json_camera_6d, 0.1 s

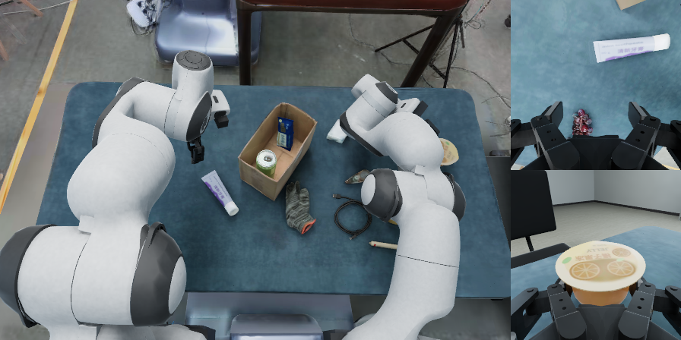R 567 -53 1203, 74 67 1, -63 69 -35, 61. L -177 -60 1041, -17 48 86, 39 83 -39, 76. Camera 1126, 2 -41 -91
{"right": {"position": [0.567, -0.053, 1.203], "rotation": [0.239, -0.252, -0.938, -0.631, 0.694, -0.348], "gripper": 0.061}, "left": {"position": [-0.177, -0.060, 1.041], "rotation": [0.906, -0.266, 0.329, 0.387, 0.834, -0.394], "gripper": 0.076}}

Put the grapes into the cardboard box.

{"right": {"position": [0.552, -0.060, 1.184], "rotation": [0.210, -0.233, -0.949, -0.683, 0.660, -0.313], "gripper": 0.021}, "left": {"position": [-0.211, -0.047, 1.062], "rotation": [0.889, -0.223, 0.400, 0.382, 0.843, -0.378], "gripper": 0.076}}
